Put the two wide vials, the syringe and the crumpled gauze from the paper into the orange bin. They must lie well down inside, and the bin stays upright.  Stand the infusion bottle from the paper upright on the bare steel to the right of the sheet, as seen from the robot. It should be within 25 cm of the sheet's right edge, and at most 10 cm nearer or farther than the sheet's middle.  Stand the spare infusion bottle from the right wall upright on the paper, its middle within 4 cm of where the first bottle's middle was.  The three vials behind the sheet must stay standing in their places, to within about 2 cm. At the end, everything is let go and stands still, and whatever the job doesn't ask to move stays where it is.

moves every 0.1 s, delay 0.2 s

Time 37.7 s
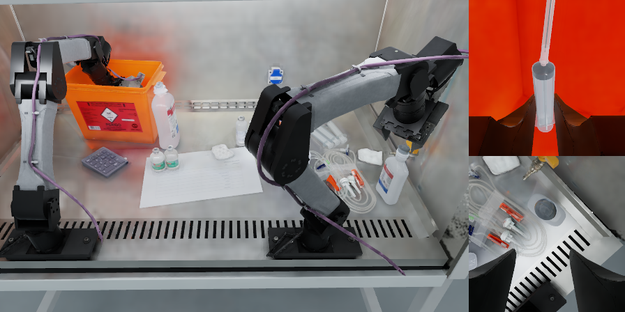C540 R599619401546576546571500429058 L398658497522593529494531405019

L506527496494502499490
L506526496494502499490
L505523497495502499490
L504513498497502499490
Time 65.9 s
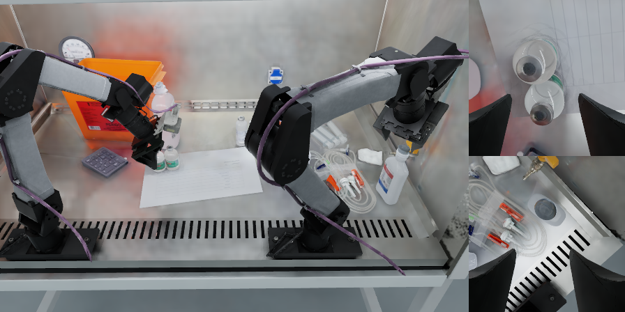C540 R599619401546576546571500429058 L446664436553585507500508400071

L498501502
L498501502
L498501502
L498501502500499500460
L498501501500499500460
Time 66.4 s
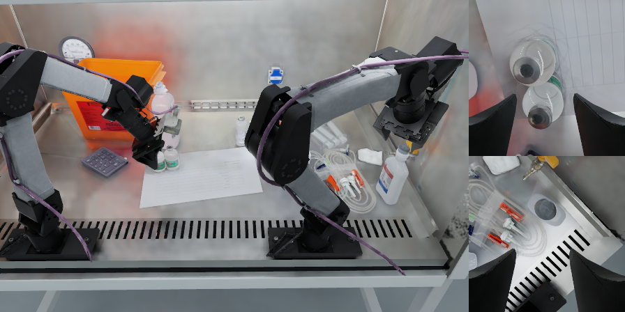C540 R599619401546576546571500429058 L446665436553585506500507400062

L499501501500500500460
L499501500499500500461
L499501500499500500461
L499501500500500500461
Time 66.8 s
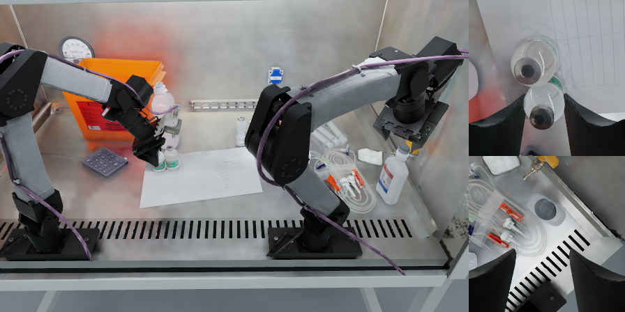C540 R599619401546576546571500429058 L446665436553584507501508400040

L499490500
L498479500
L497463501504500498490
L497448506509500496490
L497434512516500492490
L497428514519500491490
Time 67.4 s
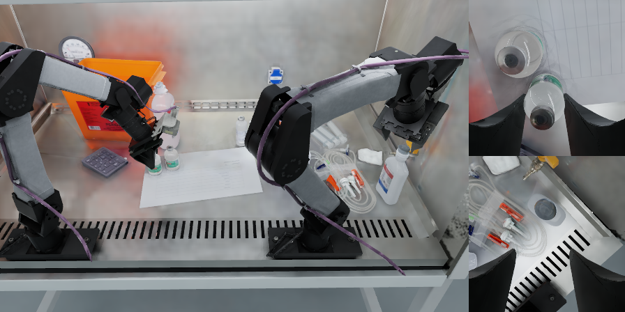C540 R599619401546576546571500429058 L444663432551586502501501400040

L499446511515501493490
L502465509511502495490
L503479507507502497490
L502483505506502497490
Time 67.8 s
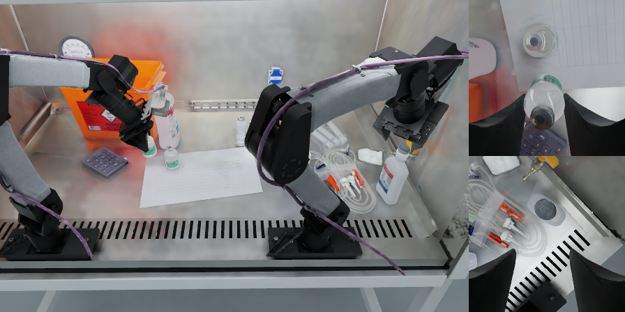C540 R599619401546576546571500429058 L442649434556582512503513401040

L503483505506502497490
L503483505506502498490
L503484505505502498490
L502487504504501498490
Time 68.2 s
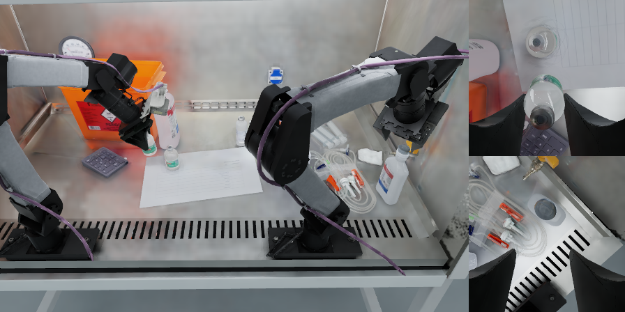C540 R599619401546576546571500429058 L442648435556582513503514401040

L502493503
L500497501
hold
hold
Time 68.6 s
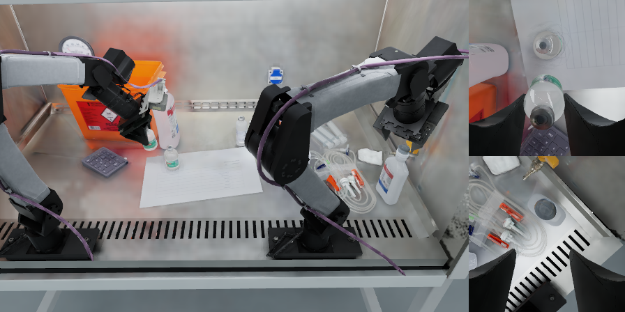C540 R599619401546576546571500429058 L443644436558580515502518402040

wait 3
L495479504502500500490
L490457508503500500490
L488439515507500499490
L487434519510501498490
L486437521509502498490
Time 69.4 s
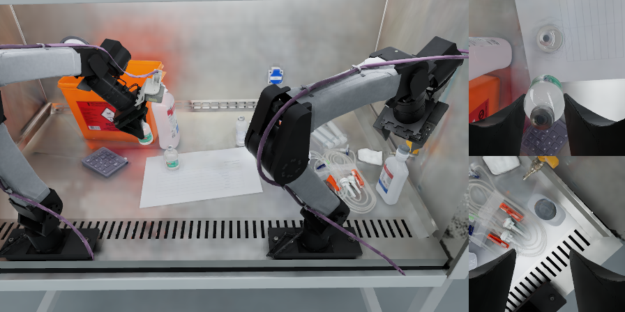C540 R599619401546576546571500429058 L440636437557581516503517402040

L485440523509502499490
L487450528508503499490
L487462530506503500490
L488475532504503501490
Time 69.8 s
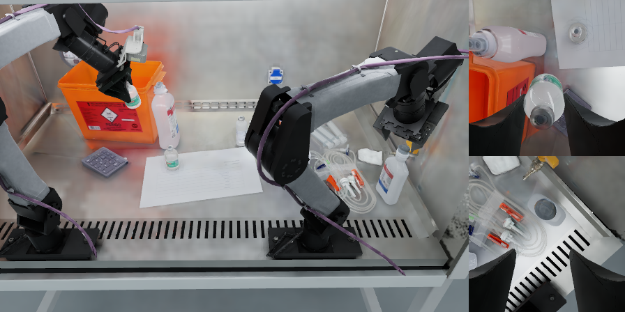C540 R599619401546576546571500429058 L434611444559577525504528404040

L489481533504503501490
L490489534503503501490
L491495534502503501490
L491503536502503500490
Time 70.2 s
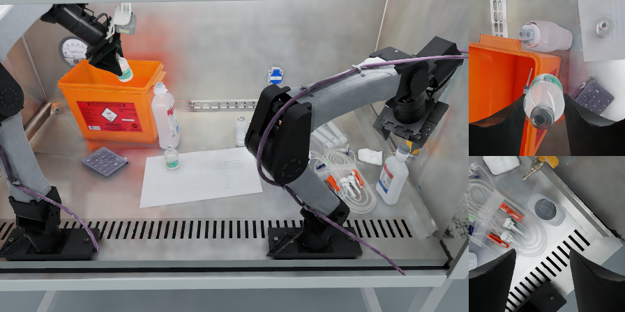C540 R599619401546576546571500429058 L430598453559575530504535406040

L491509538
L491517540500503501490
L492522542
L494523533499503501490
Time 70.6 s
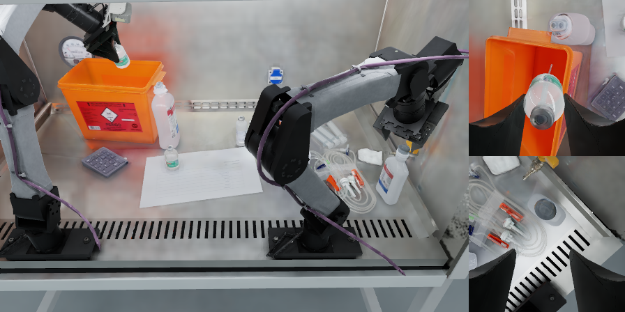C540 R599619401546576546571500429058 L426595465560573533503540408040

L494527531
L494528532
L494528532
L494536532497502500490
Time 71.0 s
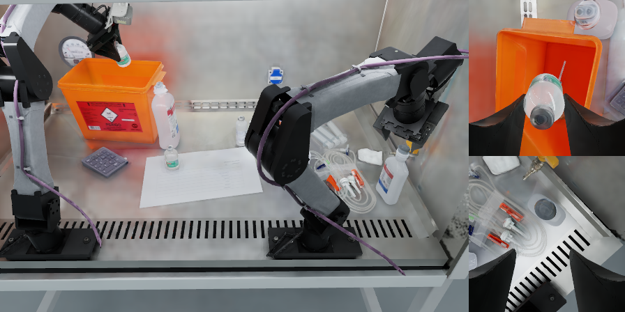C540 R599619401546576546571500429058 L423600476560573533501541409040

L493540532496503501490
L495536527497503501490
L494541523495502501490
L494544521494502501490
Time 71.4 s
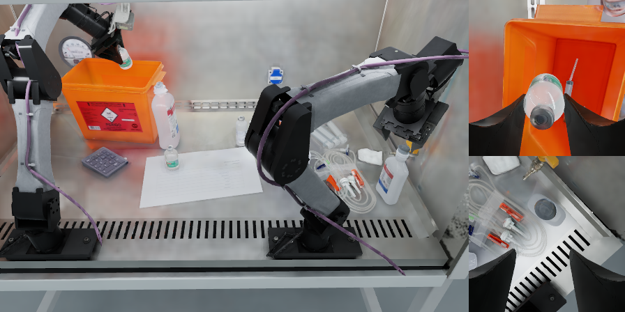C540 R599619401546576546571500429058 L420608486560573533500541409040

L495538518495502501490
L495545515493502501490
L494549512492502502490
L495541509493501501490
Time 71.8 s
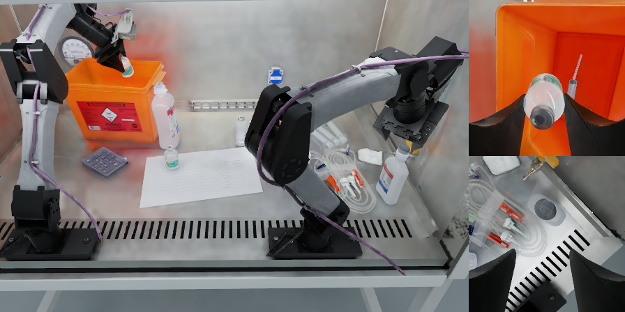C540 R599619401546576546571500429058 L418617491559575529498537407040

L494549504491501502490
L493556500489500503490
L493556496488500503490
L491556492487500504490
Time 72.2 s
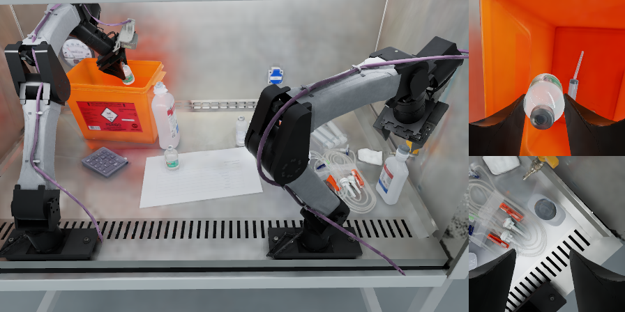C540 R599619401546576546571500429058 L416626494558577526497534406040

L490557490487500504490
L489562488486500505490
L491552489488500505490
L493549489489500504490
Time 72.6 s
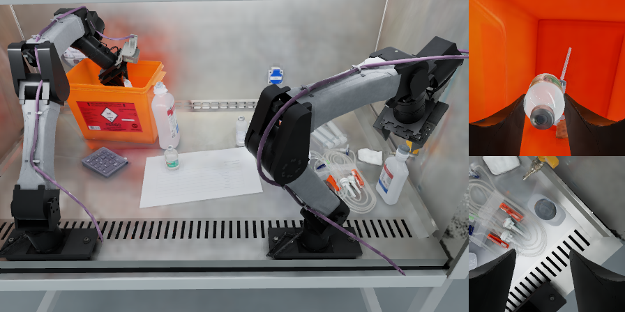C540 R599619401546576546571500429058 L414638492557580519496526404040

L494547489490500504490
L494547488490500504490
L494543488491499504490
L494538489492499503490
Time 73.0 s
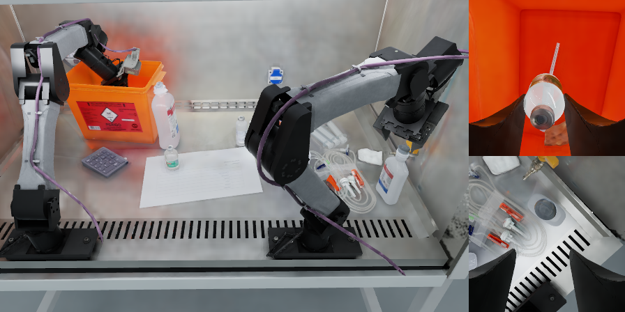C540 R599619401546576546571500429058 L413647490555582514495520402040

L495534489492499503490
L496529491493500502490
L496528492494500502490
L497530492494500502490
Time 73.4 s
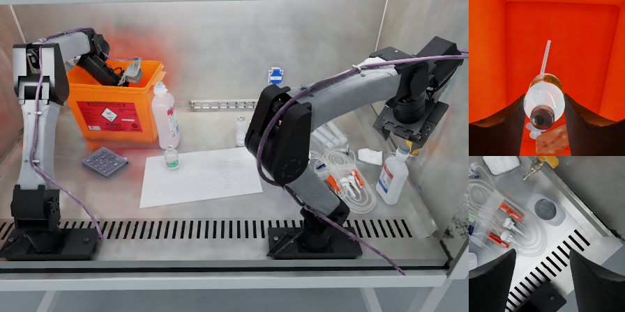C540 R599619401546576546571500429058 L412653489554584512495517402040

L497531491493500502490
L497531490493500502490
L497529491493500502490
L497527491493500502490
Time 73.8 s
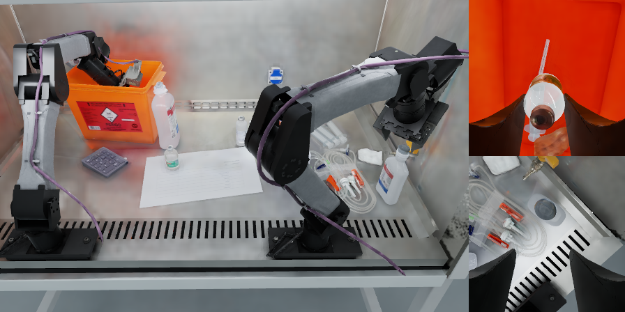C540 R599619401546576546571500429058 L412655489553584512495517402040

L497525492494500502490
L497525491494500502490
L497525491493499502490
L497523491493499502490
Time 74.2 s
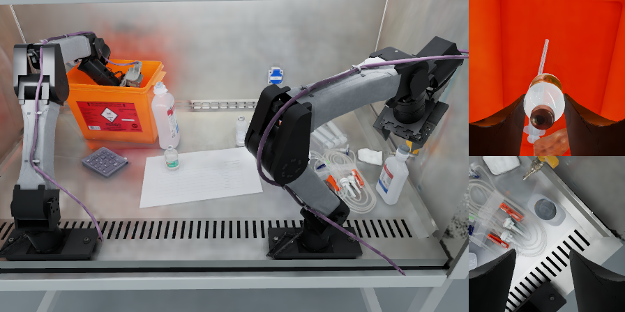C540 R599619401546576546571500429058 L412656489553584512495517402040

L498519493495500501490
L499514495496500501490
L499507498
hold
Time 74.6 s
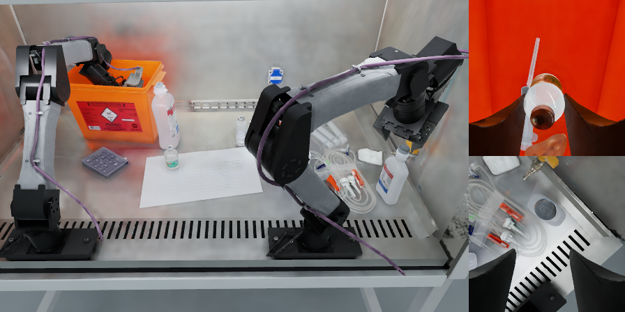C540 R599619401546576546571500429058 L411661487552585508495512401040

hold
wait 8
L501498501500500500516
L500498501500500500516
L501498502501500500514
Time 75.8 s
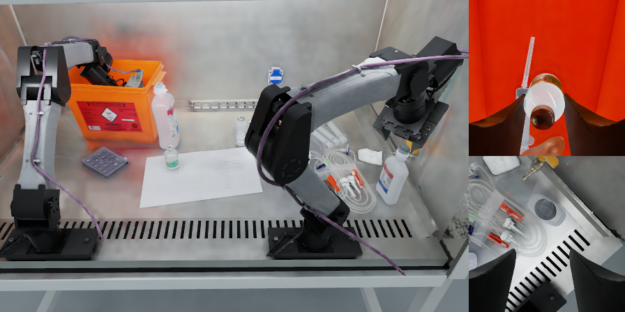C540 R599619401546576546571500429058 L411662486552585507495511401040

hold
hold
L500501498
hold
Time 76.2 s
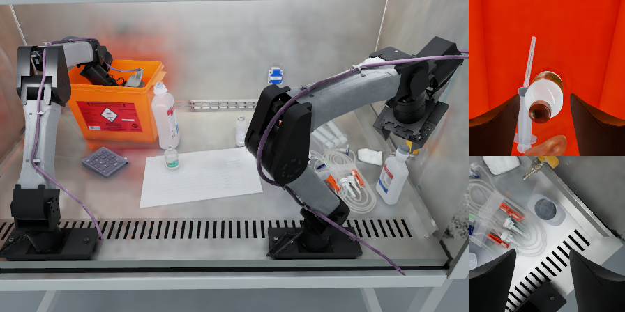C540 R599619401546576546571500429058 L411662487552585507495512401054

L503482501501500499500
L505463503503500498500
L510442512509500497500
L514430516513501496500
L520425513515501495500
L526422511516501495500
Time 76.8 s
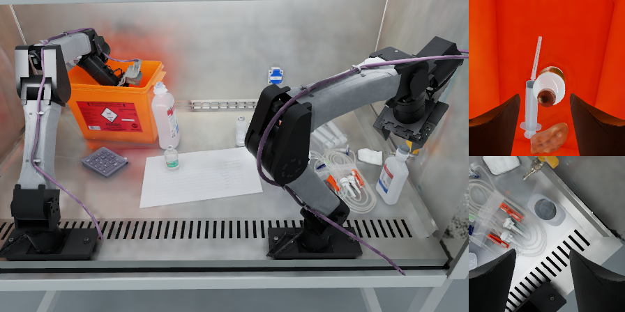C540 R599619401546576546571500429058 L411652488552585509495514401054

L531428502514501496500
L533428498514501496500
L532435488511500497500
L531436483511500498500
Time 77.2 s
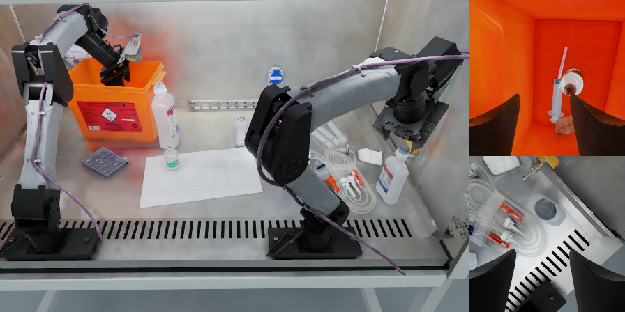C540 R599619401546576546571500429058 L417633492555581519494527404054

L533438475510499500500
L533441470509499501500
L531451466507498503500
L527463464504497504500
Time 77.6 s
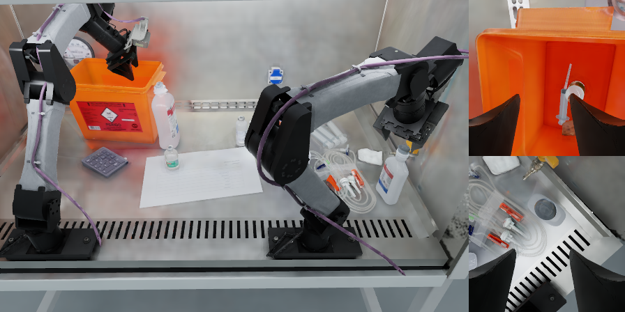C540 R599619401546576546571500429058 L427618488556579525493535406054

L520475470503496504500
L518481470502495504500
L518483467501495505500
L517483467501495505500
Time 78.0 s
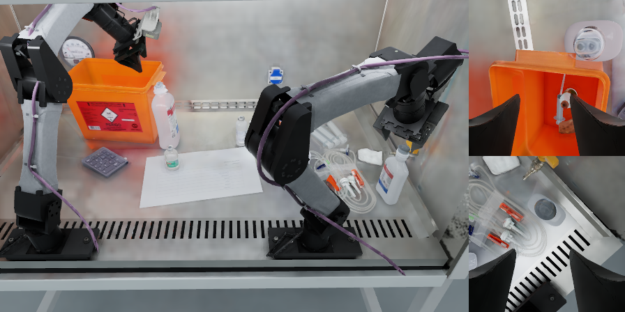C540 R599619401546576546571500429058 L437608478554580527491538408054

L518485465501496505505
L517489463501495505505
L515492467501495504500
L514496466500495505500
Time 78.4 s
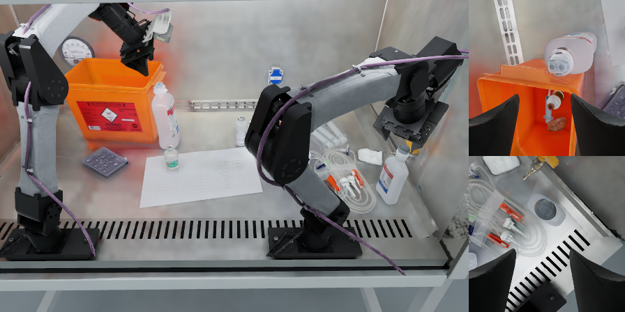C540 R599619401546576546571500429058 L444607467549583526489536407057

L513500465499495505500
L510500472500495505500
L509505472500495505506
L508510472499495505506
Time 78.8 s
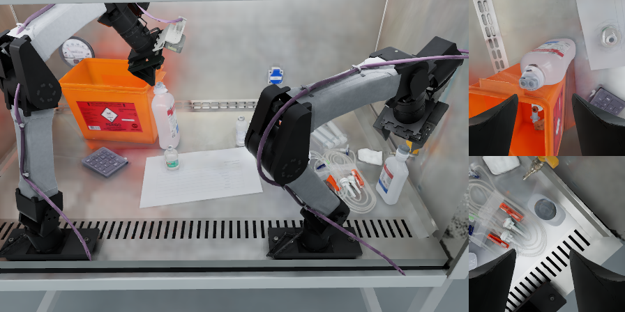C540 R599619401546576546571500429058 L451609456544587523488532406059

L505506477499495504500
L505510479499495504500
L504516480498495505500
L503527478496496506505
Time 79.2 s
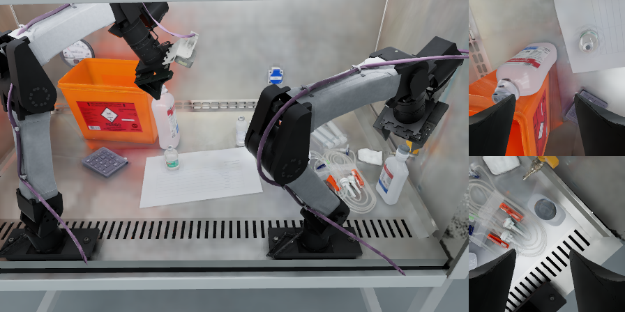C540 R599619401546576546571500429058 L455614448539590520487527405064

L502531481495496506505
L499523486497496505500
L499524490498497505500
L499529492497498505500
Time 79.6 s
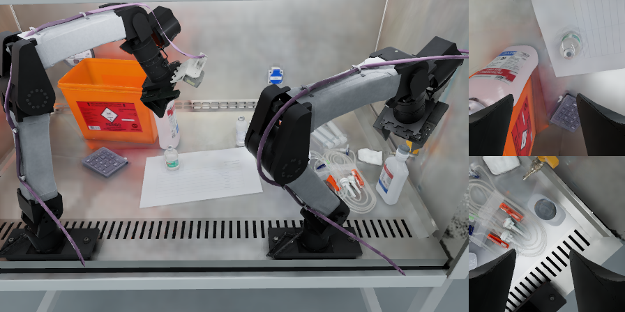C540 R599619401546576546571500429058 L456625442531594514487519403069

L498535492496498506500
L498529494496498505500
L499529496497498504500
L499527497497499504500
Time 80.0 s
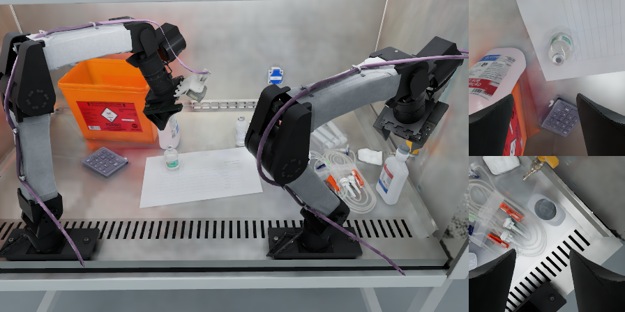C540 R599619401546576546571500429058 L456634440527596510488514402069

L498525497497499504500
L498523497498499504500
L498519498499499503500
L498516498
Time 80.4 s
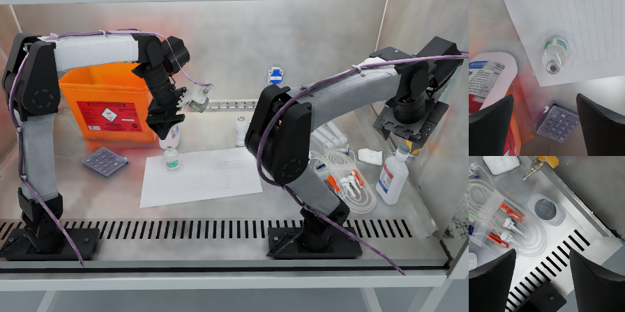C540 R599619401546576546571500429058 L456641440525597507488510401069

L498514498499499502500
L498514498499499503500
L498514498499499503500
L498515498
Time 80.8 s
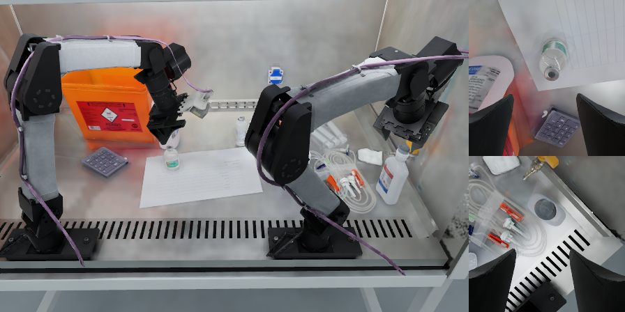C540 R599619401546576546571500429058 L456645439524597506488509401069

L498512498
L498508498
L499506498
L499505499
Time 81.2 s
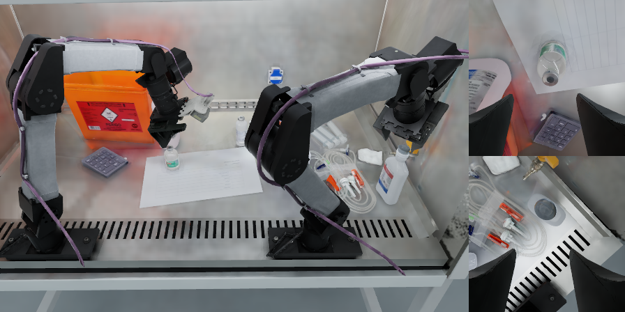C540 R599619401546576546571500429058 L455648439523597505488508401069

L499505499
L499505499
L498504498
L499503498
hold
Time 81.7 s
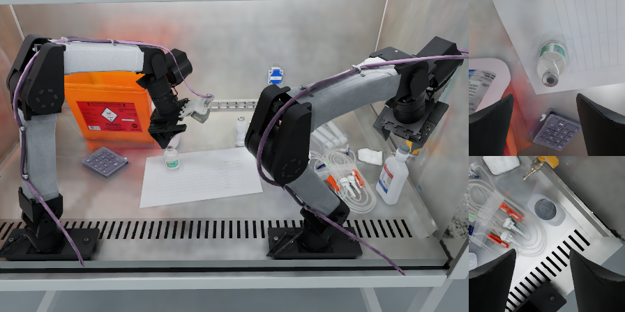C540 R599619401546576546571500429058 L455649439522597505488508401069

hold
hold
hold
L500514500
